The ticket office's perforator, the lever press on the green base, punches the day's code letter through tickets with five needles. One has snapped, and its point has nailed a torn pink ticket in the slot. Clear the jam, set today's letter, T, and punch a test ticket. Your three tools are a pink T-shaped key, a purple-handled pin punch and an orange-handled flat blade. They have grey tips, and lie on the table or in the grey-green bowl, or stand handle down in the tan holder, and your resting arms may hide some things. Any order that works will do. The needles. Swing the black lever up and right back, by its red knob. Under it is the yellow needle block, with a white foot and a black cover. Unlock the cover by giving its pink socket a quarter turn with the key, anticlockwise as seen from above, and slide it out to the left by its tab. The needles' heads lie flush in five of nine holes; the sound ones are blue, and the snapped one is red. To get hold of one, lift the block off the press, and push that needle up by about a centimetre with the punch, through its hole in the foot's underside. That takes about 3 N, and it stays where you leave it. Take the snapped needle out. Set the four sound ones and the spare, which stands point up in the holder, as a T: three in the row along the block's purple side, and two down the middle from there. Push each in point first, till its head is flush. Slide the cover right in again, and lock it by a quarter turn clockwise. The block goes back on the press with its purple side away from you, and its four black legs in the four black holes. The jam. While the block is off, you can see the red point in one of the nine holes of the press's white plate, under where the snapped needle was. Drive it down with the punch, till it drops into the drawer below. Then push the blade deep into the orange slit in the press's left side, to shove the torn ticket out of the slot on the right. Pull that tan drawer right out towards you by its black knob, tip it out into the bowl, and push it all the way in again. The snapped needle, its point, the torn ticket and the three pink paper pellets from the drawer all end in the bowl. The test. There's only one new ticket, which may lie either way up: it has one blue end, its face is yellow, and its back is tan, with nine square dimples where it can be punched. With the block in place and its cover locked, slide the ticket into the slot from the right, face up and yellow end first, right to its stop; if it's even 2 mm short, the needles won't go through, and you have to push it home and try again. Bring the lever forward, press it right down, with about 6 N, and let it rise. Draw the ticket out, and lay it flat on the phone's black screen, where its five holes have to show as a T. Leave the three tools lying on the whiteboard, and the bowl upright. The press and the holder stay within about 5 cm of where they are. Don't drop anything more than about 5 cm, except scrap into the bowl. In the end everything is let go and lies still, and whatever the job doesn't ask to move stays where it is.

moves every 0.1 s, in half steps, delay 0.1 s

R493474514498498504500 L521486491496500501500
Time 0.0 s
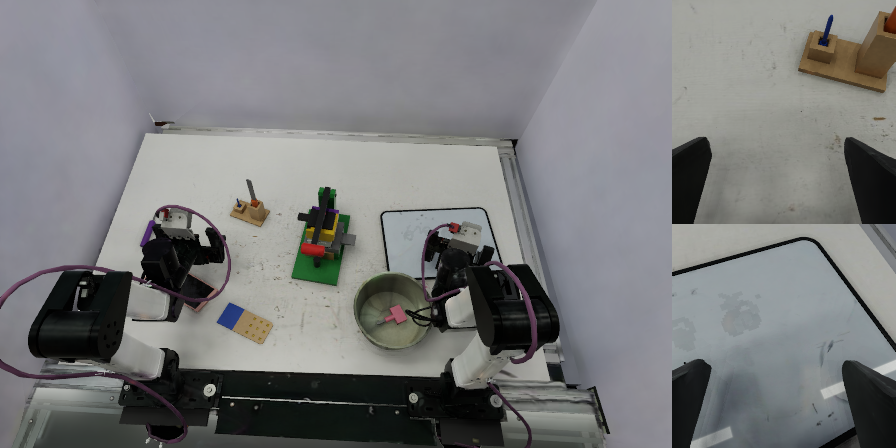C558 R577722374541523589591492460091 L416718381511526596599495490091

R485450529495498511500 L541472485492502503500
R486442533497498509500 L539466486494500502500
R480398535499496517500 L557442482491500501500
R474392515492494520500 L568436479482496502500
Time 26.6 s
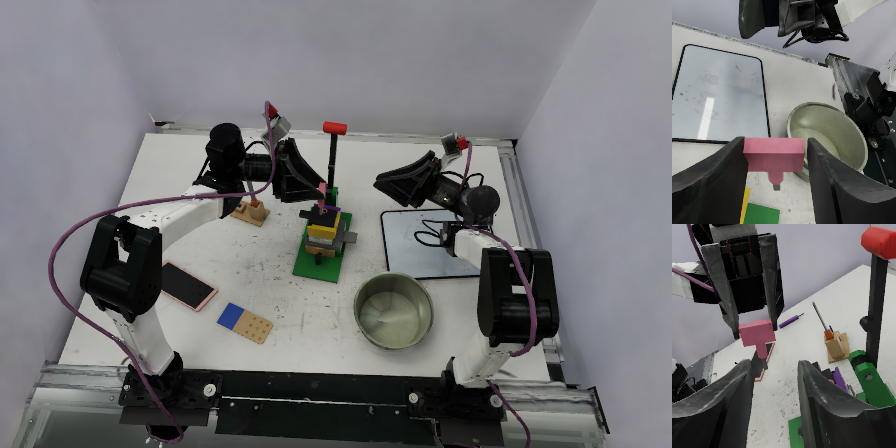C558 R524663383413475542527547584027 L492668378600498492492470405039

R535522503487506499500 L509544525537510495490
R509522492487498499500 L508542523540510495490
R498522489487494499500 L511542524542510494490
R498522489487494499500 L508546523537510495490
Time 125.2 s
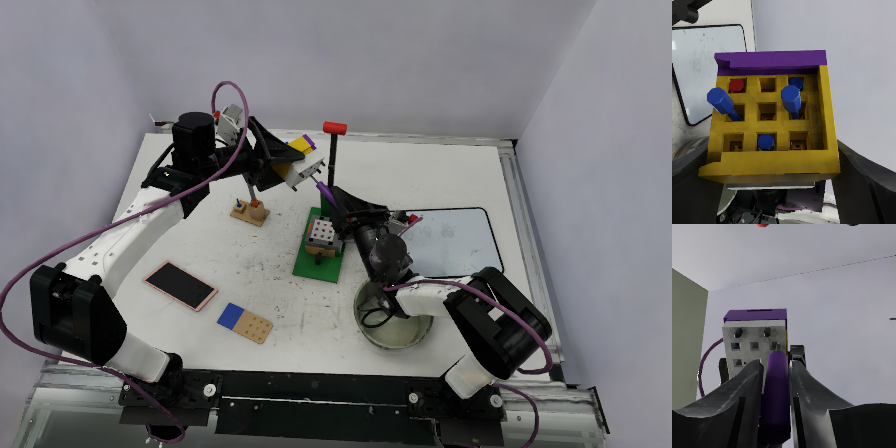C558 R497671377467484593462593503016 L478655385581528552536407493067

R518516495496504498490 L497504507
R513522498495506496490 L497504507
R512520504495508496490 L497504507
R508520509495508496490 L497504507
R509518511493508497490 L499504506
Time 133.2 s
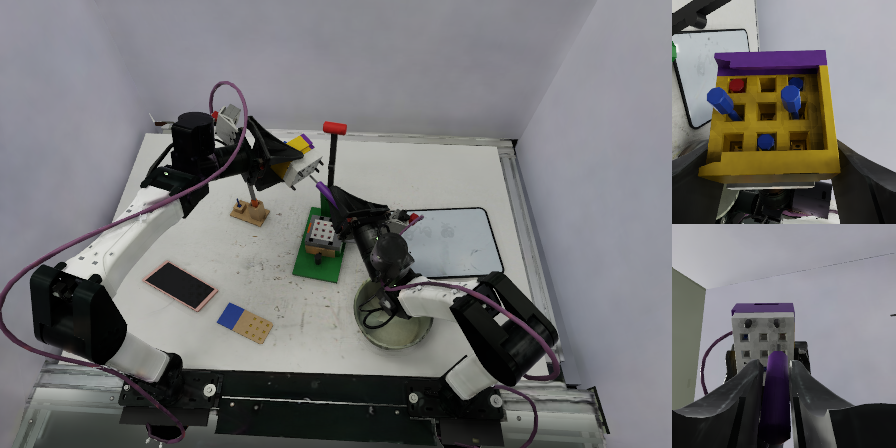C558 R497670377466485593464593501016 L477656386579528554537407495067

R508508502
R507506503
R504508499
R504508499
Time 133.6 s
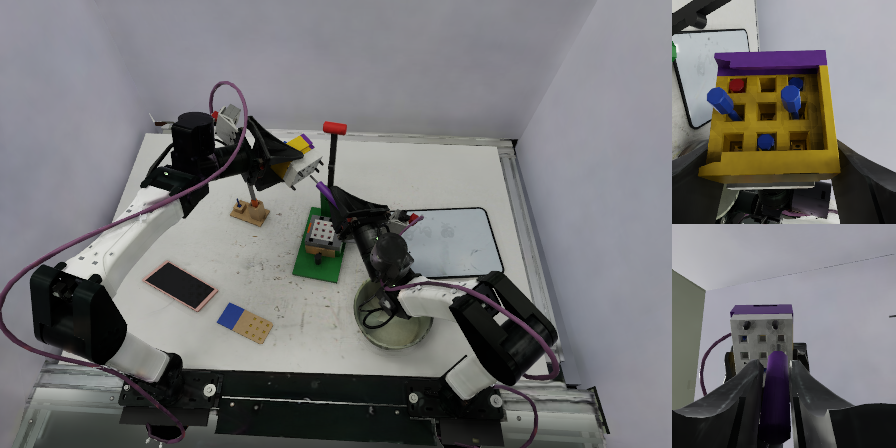C558 R497670377467486593463593501016 L477656386579528554537407495067

R502508499
R502508499
R502506499
R502508499
R502506499
R502506499
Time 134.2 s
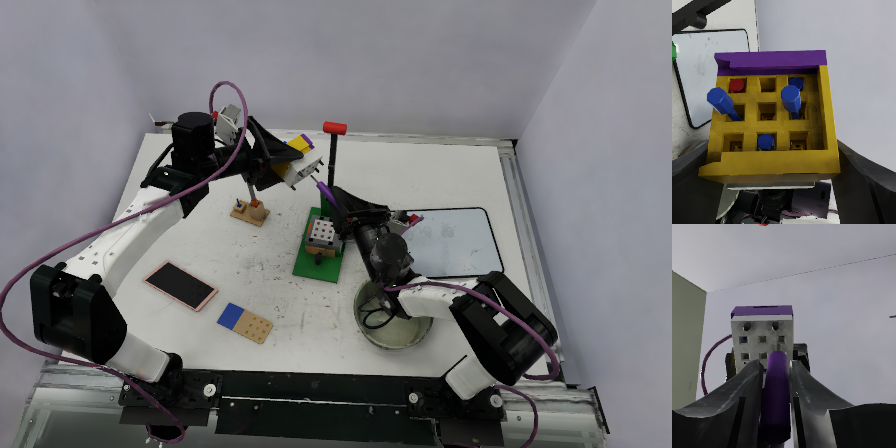C558 R497671377467486593463593501016 L477656386579528554537407495067

hold
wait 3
R509502499502500499490
R519506500503502501490
R511502502
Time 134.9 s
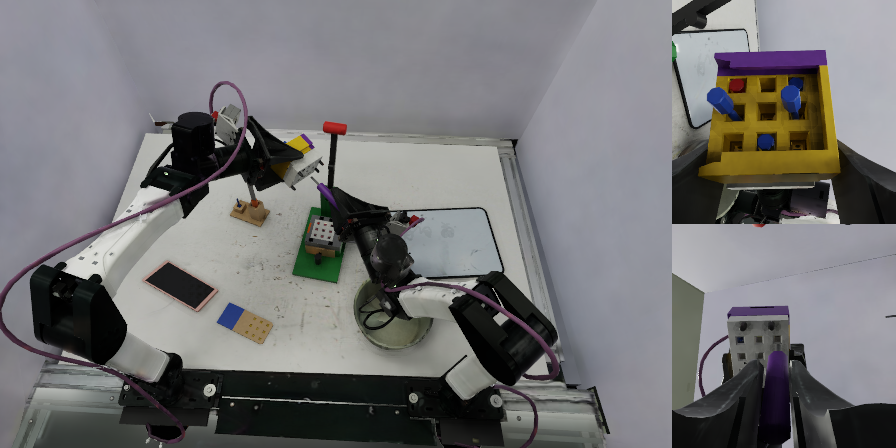C558 R498672377467487594464593500016 L477656386579528554537407495067

R499490506507500503490
R491480504508498504490
R486474504508498504490
R483464507509498506490
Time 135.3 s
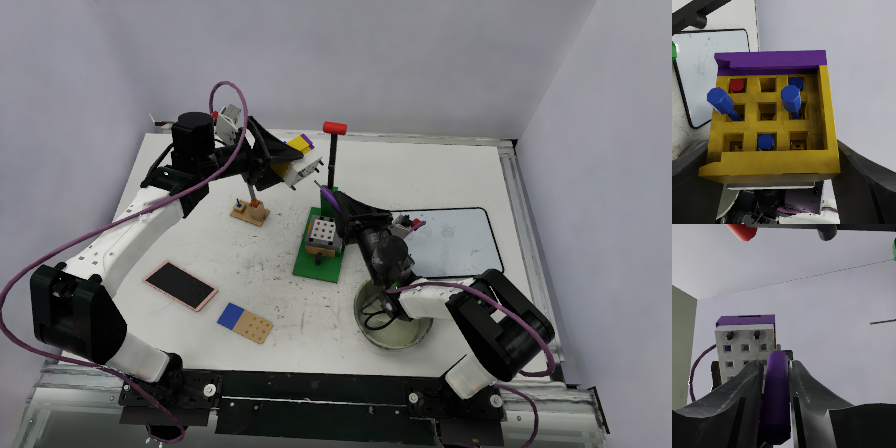C558 R499676378468490594465594498016 L477656386579528554537407495067

R482460505511498505490
R479458512511498505490
R478456514511500505490
R480458513511500505490
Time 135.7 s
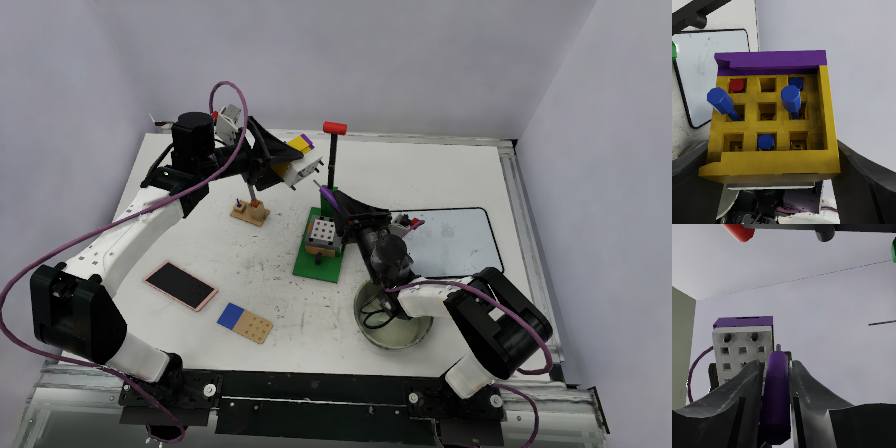C558 R498676378468490594465594499016 L477656386579528554537407495067

R484462508509500506490
R485466503508498504490
R487464502508498504490
R487464502508498504490
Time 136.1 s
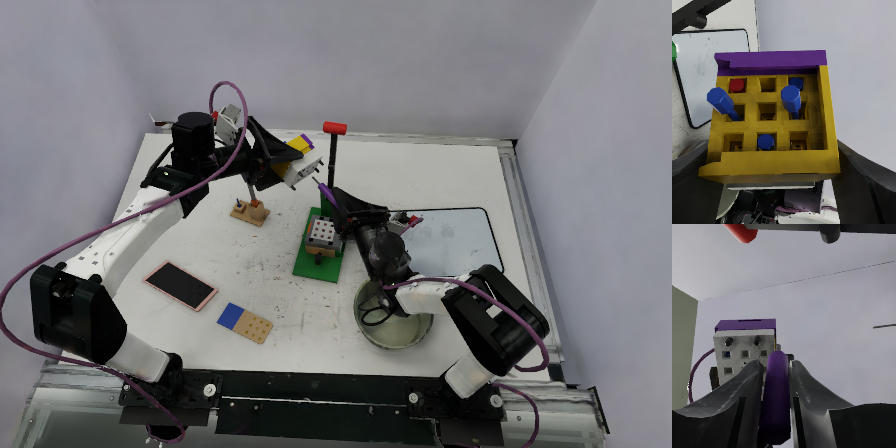C558 R498675379469489594465594499016 L477656386579528554537407495067

R487464502508498504490
R487468502508498504490
R493480500506500501490
R494486499
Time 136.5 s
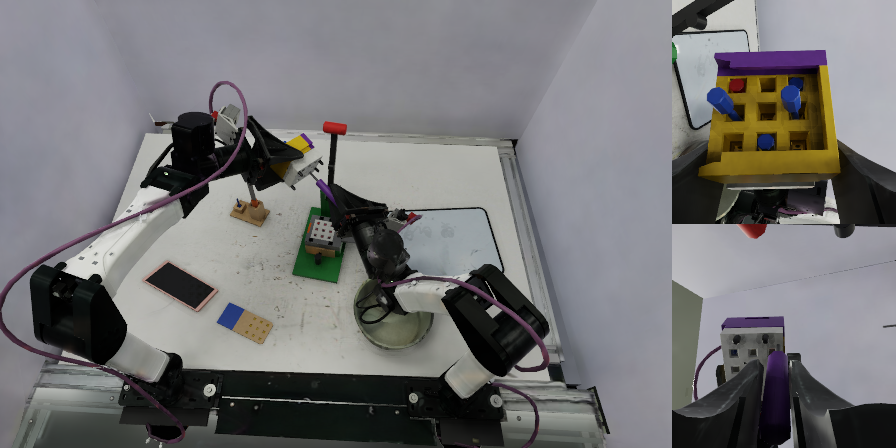C558 R497673380469487594464593501016 L477656386579528554537407495067

R494484499
R496486498
R496486498
R496488498 L502502496
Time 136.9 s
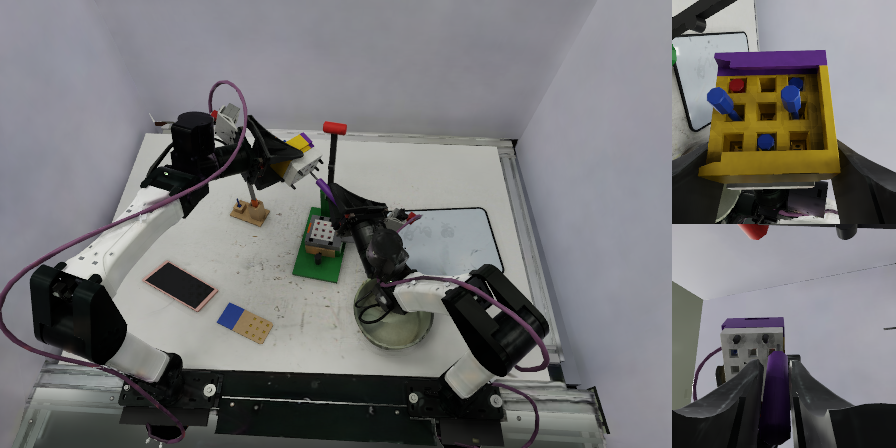C558 R497672380470487594464593501016 L477655386579528554537407494067

R496488498 L502502496
R496490498 L502504496
R498490497 L502504496
R498490497 L502504496
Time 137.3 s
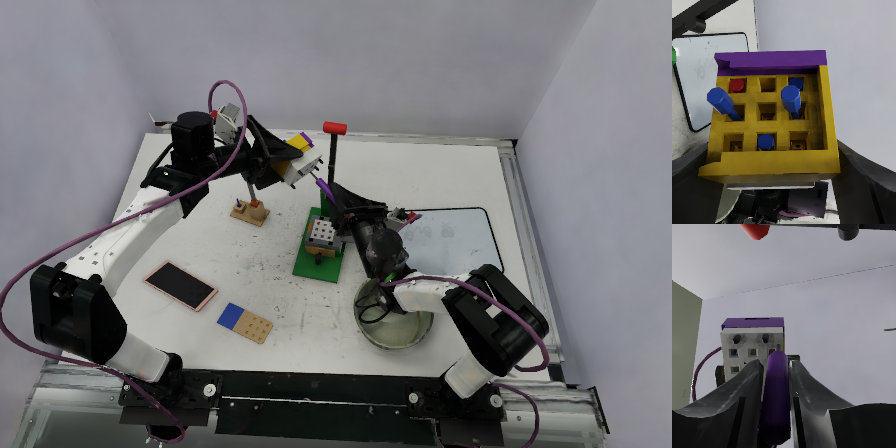C558 R496672380470487594465593502016 L477655386579528555537407494067

R498490497 L502504496
R498490497 L502504496
R498490497 L502504496
R498492497 L502504496
R498492497 L502504496
R498492497 L502504496
R498492497 L502504496
R498492497 L501504497
R498492497 L501504497
R508492490505494504490 L502502496
R516494485505492504490 L502504496
R523498480505492504490 L502502496
R528508484
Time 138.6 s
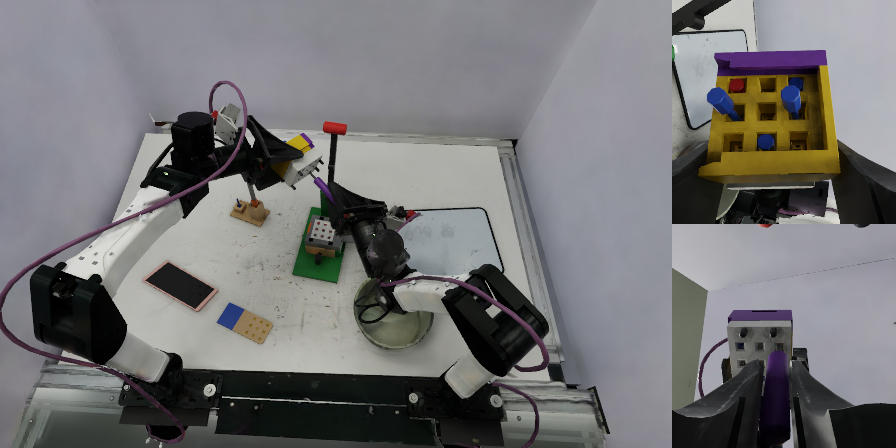C558 R495669379466483593463593504015 L478655384581528551536407495067

R522512486 L493502512504494502490
R515510490 L489500517504490502490
R513508491 L489500517506490501490
R513506498 L489500517506490501490
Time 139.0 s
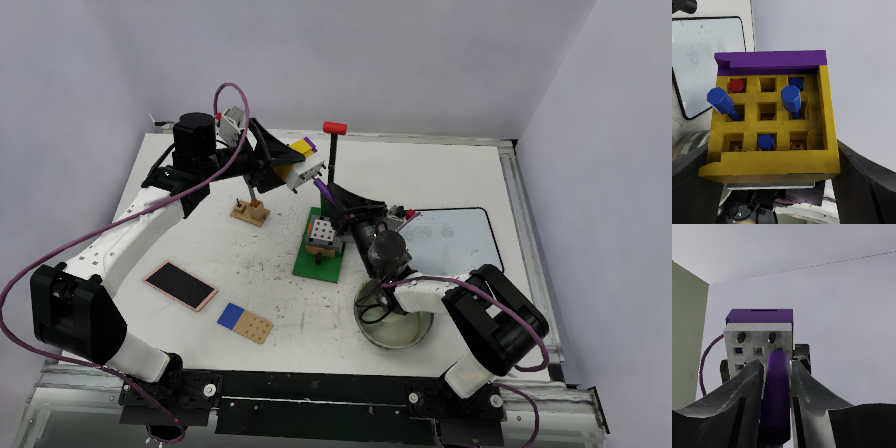C558 R495669379465482592463593504015 L478655383582528550535407495067

R508504502 L491500515506492501490
R507504503 L491500515506492501490
R507504503 L493500514504492502490
R507504503 L494502513504494502490
R508508502 L496504512503494501490
R508508502 L497506509
R507508500 L497506509
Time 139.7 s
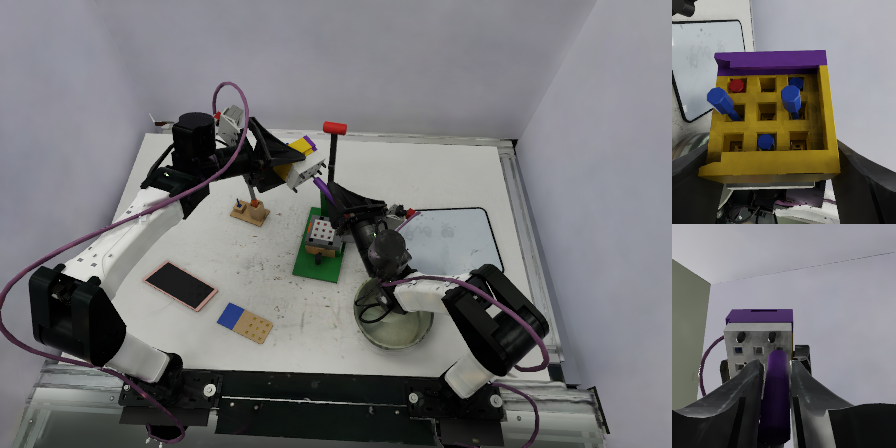C558 R495669379466482592462593504015 L478655384581527551535407494067

R507508500 L497504509
R507506500 L496502508
R507504500 L497500507
R506504498 L497500507
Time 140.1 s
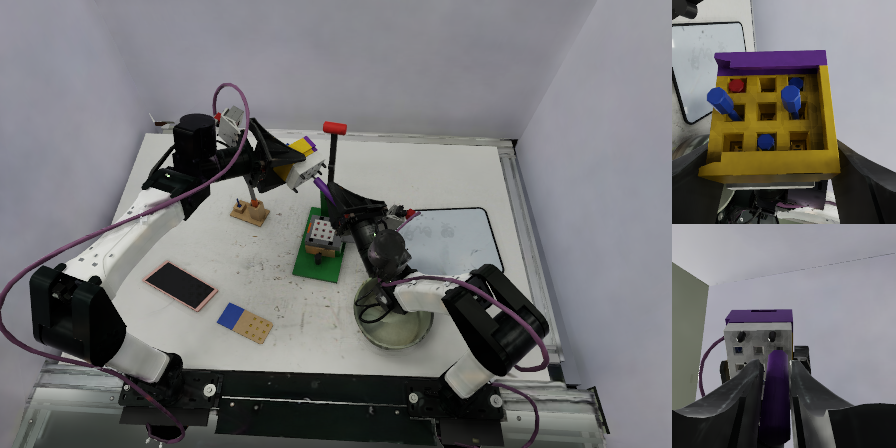C558 R495669379466483592463593504015 L478655384581528552536407494067

R506504498 L497500507
R506504498 L498500504
R506504498
R503504498
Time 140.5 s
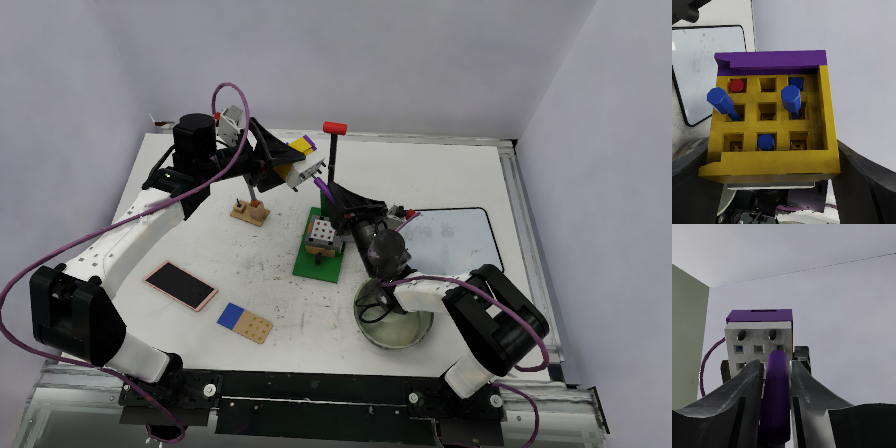C558 R496669379466483593462593503015 L478655384580527553536407494067

R503504498
R503504498
R503504498
R502504499
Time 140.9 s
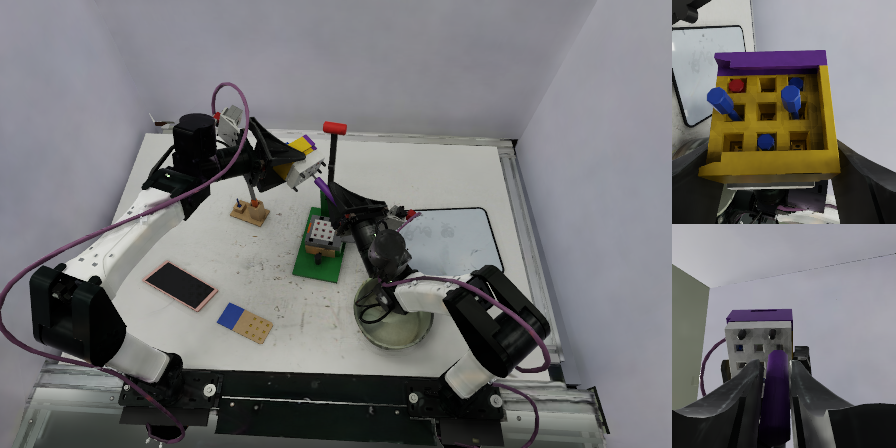C558 R496669379466483593462593503015 L478655384580527553536407494067

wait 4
R498500504501500497490
R494498506498502494490
R489496509498504494490
R485494514498504494490
R484492515498504494490
